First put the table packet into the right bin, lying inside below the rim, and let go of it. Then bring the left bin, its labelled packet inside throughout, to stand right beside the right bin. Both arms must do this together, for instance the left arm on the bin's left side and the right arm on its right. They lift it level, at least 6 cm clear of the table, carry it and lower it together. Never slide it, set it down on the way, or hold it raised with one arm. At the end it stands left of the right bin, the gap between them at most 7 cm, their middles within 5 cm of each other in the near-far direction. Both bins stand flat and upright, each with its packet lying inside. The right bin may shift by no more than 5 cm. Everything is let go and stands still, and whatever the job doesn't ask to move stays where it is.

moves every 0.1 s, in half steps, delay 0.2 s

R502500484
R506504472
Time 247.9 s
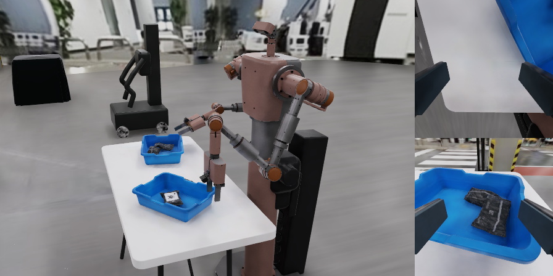C519 R452685794412537470467498594078e591661854 L504685592497600499466500594078e565665605

R509504452502494494500
R511506440505488491500
R511502434505488491500
R511502434506488489500e476528461
R511502434508486490500
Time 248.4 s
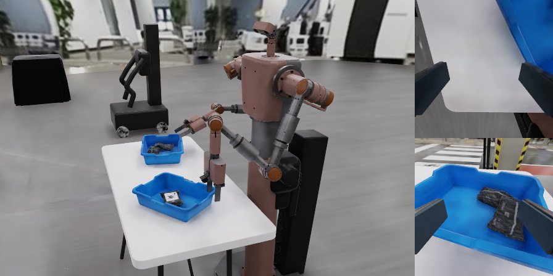C519 R454686781416542465460496592078e588666848 L504685592497600499465500594078e565665605

R509502433505486491500
R509502433505486491500
R511502434505488491500
R511502434505488491500e469526444
R509502433508486490500
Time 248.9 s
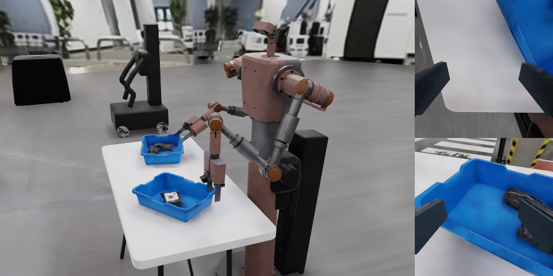C519 R457686763424550458448493585078e578673838 L504685592497600499465500594078e565665605

R509502433506486489500
R511502434505488491500
R511504434505488491500
R512506432506486489500
R509506433508486490500
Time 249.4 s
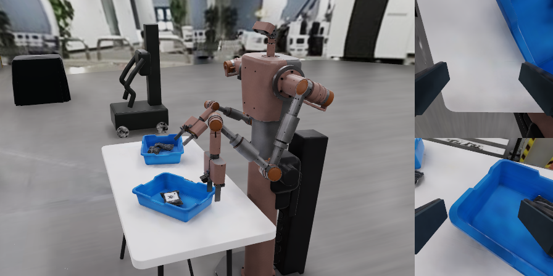C519 R459685745434558452437492578078e568679824 L504685592497600499465500594078e565665605

R509506433508488490500
R512506432505488491500
R512506432505486491500e435508473
R511508434508486490500e425508477
R510508436508486490500
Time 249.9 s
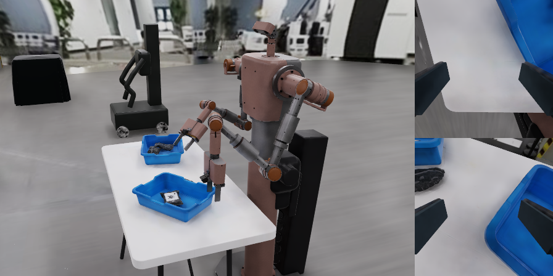C519 R461686727445566449428493569078e556681811 L504685592497600499465500594078e565665605

R511510434508486490500
R511512434508486490500e435496468
R511512434506486489500e428494476
R510512436507486492500
R510514436507488492500
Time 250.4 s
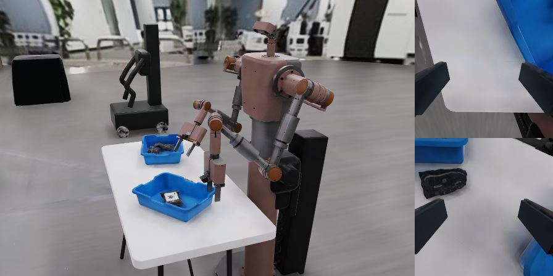C519 R464688710457573447419494558078e539681802 L504685592497600499465500594078e565665605

R513516435508486490500e437484469
R513518435508486490500e427482474
R510518438509486493500
R511520440508486490500
R512520436508486490500e443474465
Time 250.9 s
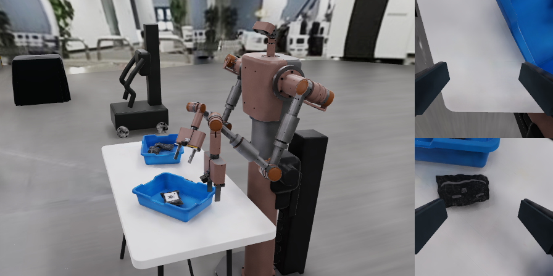C519 R466692692468579448412496547078e524677793 L504685592497600499465500594078e565665605

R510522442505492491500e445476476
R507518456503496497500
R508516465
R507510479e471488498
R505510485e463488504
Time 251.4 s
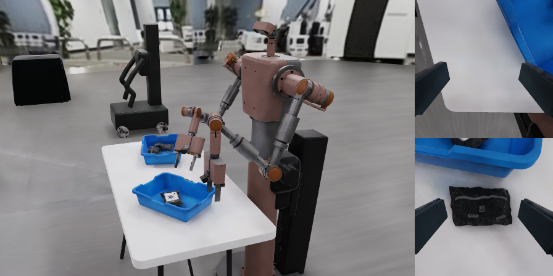C519 R468696678476582448408499540078e514671785 L504685592497600499465500594078e565665605

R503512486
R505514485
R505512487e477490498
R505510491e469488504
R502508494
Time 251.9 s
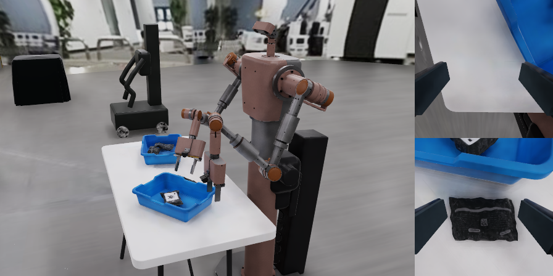C519 R469697673476582448408499540078e509669784 L504685592497600499465500594078e565665605

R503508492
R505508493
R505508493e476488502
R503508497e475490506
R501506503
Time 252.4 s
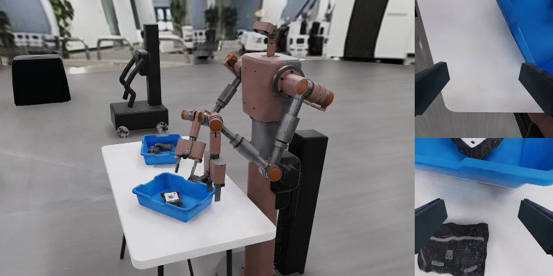C519 R470698670476582448408499540078e506668784 L504685592497600499465500594078e565665605

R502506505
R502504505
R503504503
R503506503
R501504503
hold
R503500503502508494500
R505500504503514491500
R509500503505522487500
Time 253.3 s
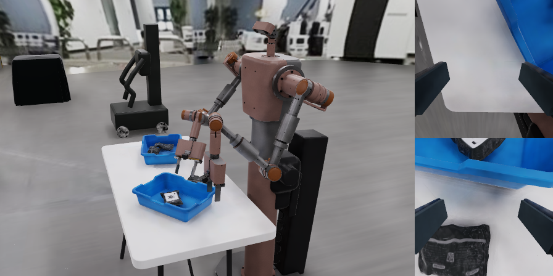C519 R470699671476583450410501544078e503666783 L504685592497600499465500594078e565665605

R511500506505528485500e491486478
R511498504506530483500e484482479
R511500506507528486500
R511500506505528485500
R513500505506530483500
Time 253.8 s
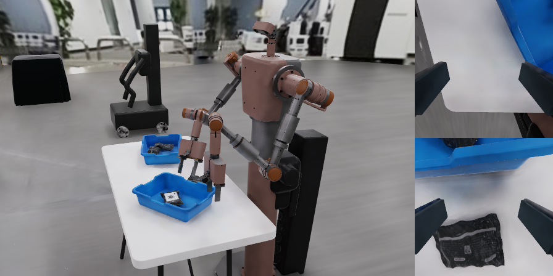C519 R472699673477589461426510567078e503663778 L504685592497600499465500594078e565665605

R513500507506530483500e487480478
R513500505506530483500e479478482
R508500507507528486500
R511500506506528483500
R513498505506530483500
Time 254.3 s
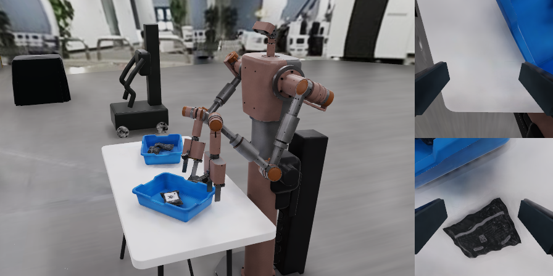C519 R475700675482594471448516584078e502659772 L504685592497600499465500594078e565665605

R511498506506530483500e485478484
R513500505506530483500e474476489
R508500507507528486500
R507502509505530485500
R511500506506530483500
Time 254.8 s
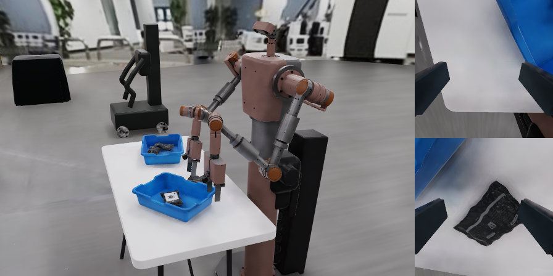C519 R478700677490597480478517596078e500655767 L504685592497600499465500594078e565665605

R513500507506528483500e472476494
R510500508506528483500
R511500506506530483500
R511500506506530483500
R505498504503514491500
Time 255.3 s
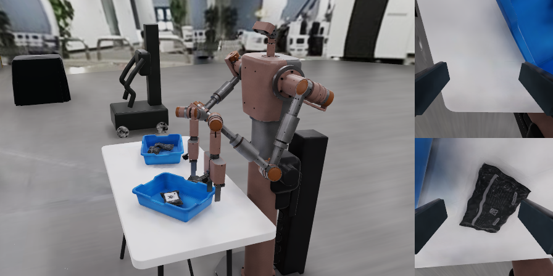C519 R481700678501599487511513599078e496650766 L504685592497600499465500594078e565665605

R505500504503514492500
R511500506505524487500
R509500503504518489500
R505500504503518491500
R509500505505524487500
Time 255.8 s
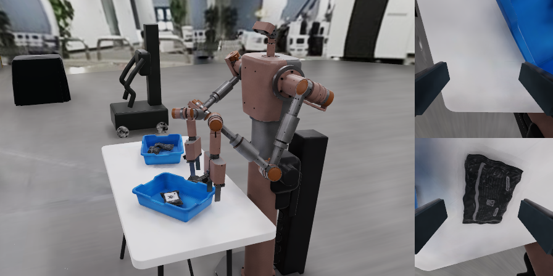C519 R483700680509599489529508595078e494648765 L504685592497600499465500594078e565665605

R508500503504518489500
R502500501501506496500
hold
hold
hold
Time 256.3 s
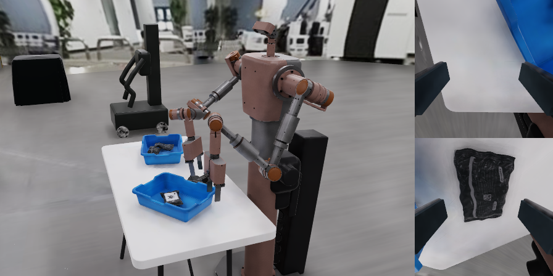C519 R485700680515598490541503591078e494648765 L504685592497600499465500594078e565665605

R503514499500504500500
R505526498499508502500
R508538496
R508542496
R507536498500502500500
R504520499
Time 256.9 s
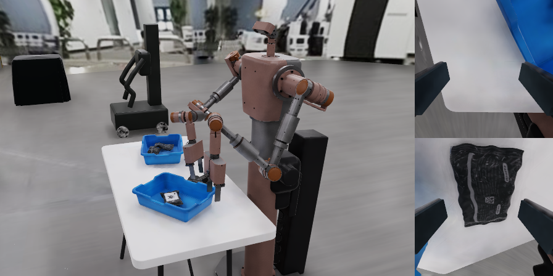C519 R486707679513599489545504589078e495649765 L504685592497600499465500594078e565665605

R503516499
R503518499
R503518499
R503516499
R502514501
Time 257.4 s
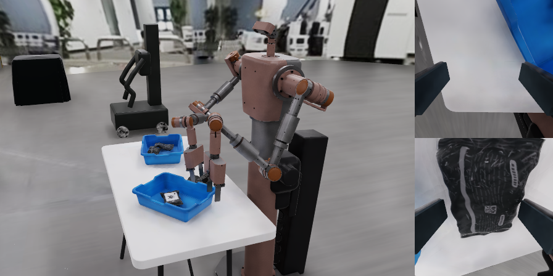C519 R486711679513599489545504589078e496651766 L504685592497600499465500594078e565665605

R503512499
R503512499e492498504
R500512500
R500508500
R500502500500500500460
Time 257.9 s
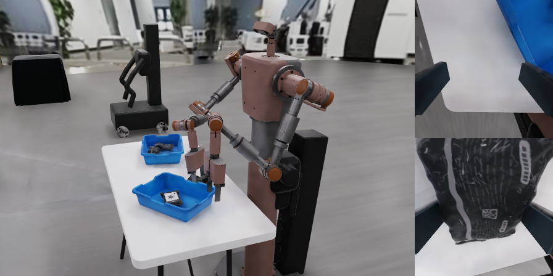C519 R488714678514598489545504589078e496651766 L504685592497600499465500594078e565665605

R500502500500500500460
R500500500500500500460
R500500500500500500460
R500502500500500500460
R500500500
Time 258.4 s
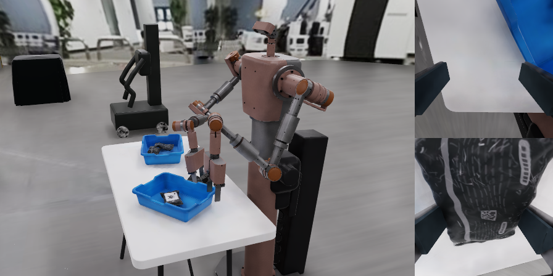C519 R488715678514598489545504589066e495651767 L504685592497600499465500594078e565665605

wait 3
R492492512
R484484522
R475476535
R469470544
R466468547
R466468547
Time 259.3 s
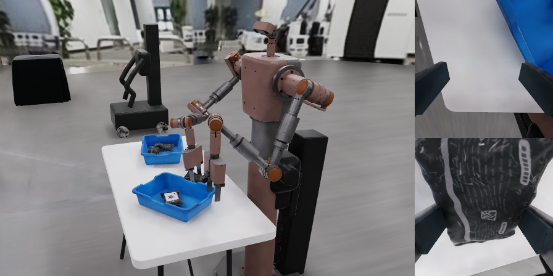C519 R482710685513599489545504589066e492652772 L504685592497600499465500594078e565665605

R466468547500494500490
R465470549500488500490
R465470549500486500490
R465470549500486500490
R463470549500488500490
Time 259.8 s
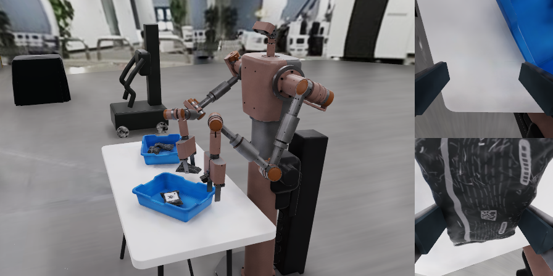C519 R473702699515599491536503593066e484651782 L504685592497600499465500594078e565665605

R465470549500488500490
R465472551500488500490
R463474550500486500490
R463474550500486500490e488498528
R465474551500488500490e491502524
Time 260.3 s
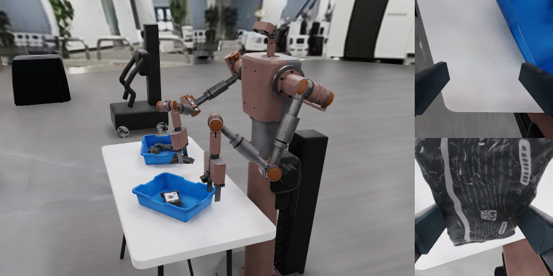C519 R465696711516598492525504597066e478650790 L504685592497600499465500594078e565665605

R465478551500490500490
R464480553500488500490
R464482553500486500490
R462482552500488500490
R461486554500488500490e495502526
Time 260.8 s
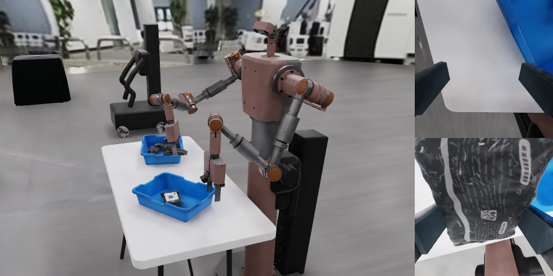C519 R456690724516599495511504599066e474648797 L504685592497600499465500594078e565665605

R461490554500488500490e498504523
R462494552500490500490
R463500557500488500490
R463510557500486500490
R463516555502488501490e501506526
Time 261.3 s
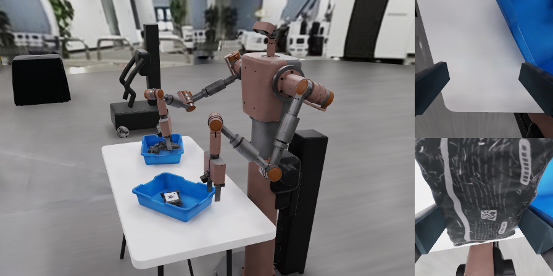C519 R446688738516599496498504600066e471647805 L504685592497600499465500594078e565665605

R467528550502490501490e507512522
R472536543500492500490
R476546536
R480554531
R487554523
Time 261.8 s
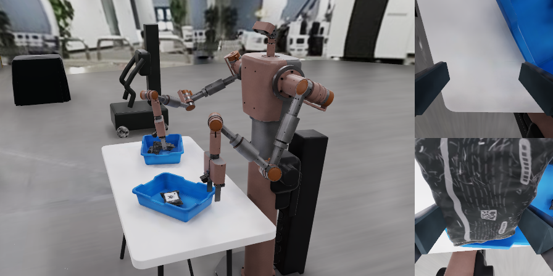C519 R436697750516599498488504599066e472649813 L504685592497600499465500594078e565665605

R493548514e519520500
R497540509e518520496
R501522504
R501518503
R500520500
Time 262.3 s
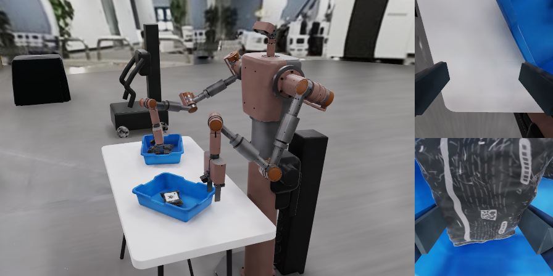C519 R434707754516599499489503599066e475652815 L504685592497600499465500594078e565665605

R502520501
R502516501
R501514503
R502512501
R502512501
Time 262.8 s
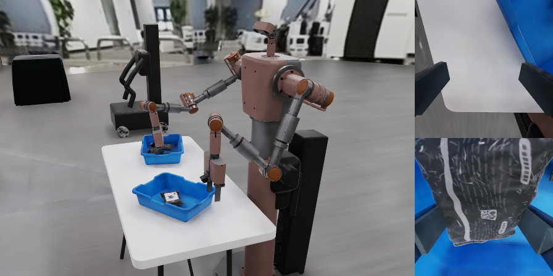C519 R434711754516599498489504599066e476654815 L504685592497600499465500594078e565665605

R500512500e510508491
R500510500e510508491
R503504499499502497514
R502500501499500497513
R502500501500500500508
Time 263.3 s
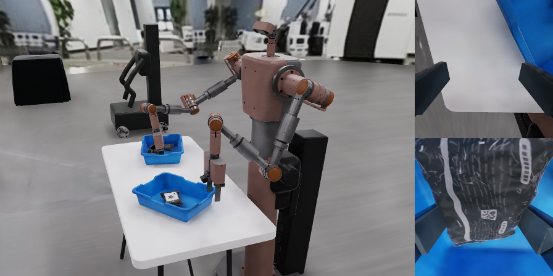C519 R434713754516599499489503599075e477655814 L504685592497600499465500594078e565665605

hold
hold
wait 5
R500484500
R499468497
R498450493
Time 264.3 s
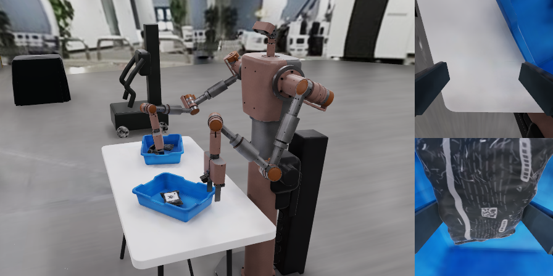C519 R435713754517599499489503599080e477654814 L504685592497600499465500594078e565665605

R498436489
R498434482
R498436476
R500440466e490482458
R500444460497496501500e493482453
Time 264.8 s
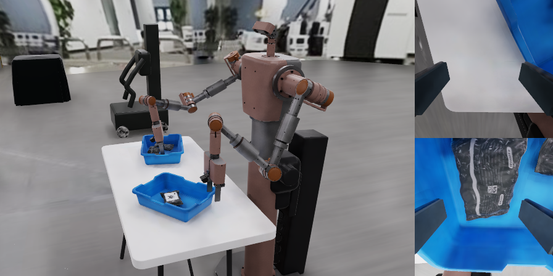C519 R435696750517599499489503599080e473650809 L504685592497600499465500594078e565665605

R499452449492490506500
R498458442490484511500
R499468438488482515493
R500476434486482514493
R501484432487482512495e514504462
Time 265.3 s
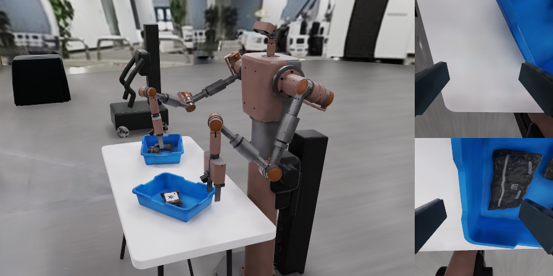C519 R434686738510599493479509597075e472647801 L504685592497600499465500594078e565665605

R501488432487482512500e517506459
R502494430487482512495
R502498430487482512500
R502502430487484512500
R501504432489484513500
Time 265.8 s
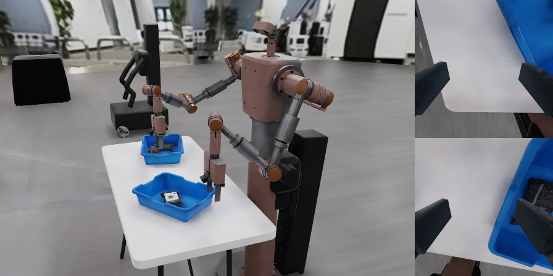C519 R434683718499598481460517590069e475647793 L504685592497600499465500594078e565665605

R501506432489482513494
R503508433487482512494e522508469
R503510433487482512495e523510470
R503510431488482510500
R503510433490482511495
